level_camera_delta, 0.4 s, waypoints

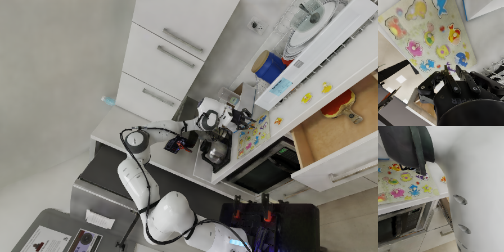R -158 506 1009, 6 99 9, 88 -10 47, 32. Camera 567, -32 16 93, 46 89 0

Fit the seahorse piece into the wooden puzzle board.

R616498381499534506501
